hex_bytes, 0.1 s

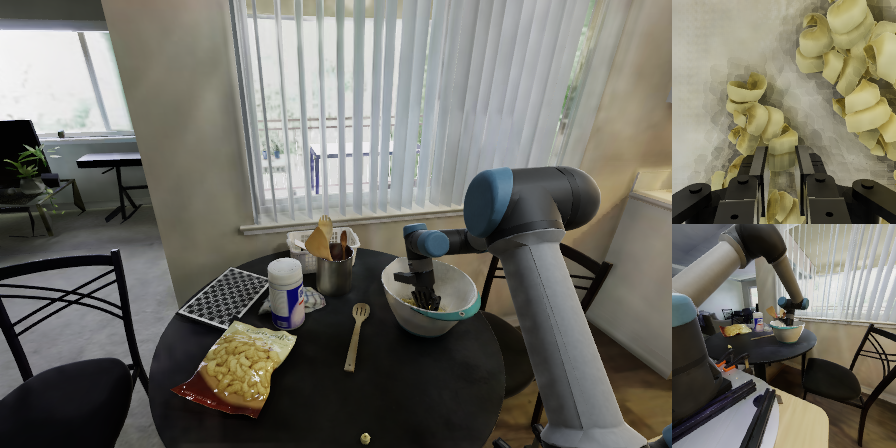R 298 707 827, 16 90 -40, -33 43 84, 16. Camera 744, 0 41 91, 100 0 0

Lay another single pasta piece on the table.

8107B275B76F8067FDD0A
